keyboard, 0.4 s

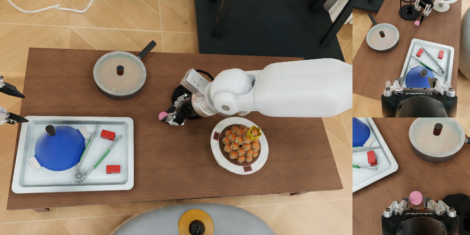R 108 809 374, -39 90 18, 43 0 90, 32. L -231 629 284, 47 87 16, 32 0 -95, 60. Camera 1068, 16 90 41, 98 -18 0

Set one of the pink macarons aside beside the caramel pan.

R> f10 w1 k1 l1 x1
